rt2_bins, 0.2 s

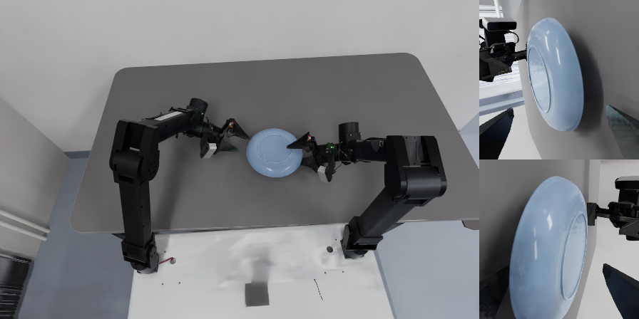R 308 -168 64, 25 88 -41, 14 39 91, 90. L 354 9 77, -18 -88 -43, 8 43 -90, 90. Camera -131 22 843, 48 -1 -88, -6 -100 -2

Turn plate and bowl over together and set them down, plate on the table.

0 132 128 126 128 129 128 2 130 115 123 128 128 119 0
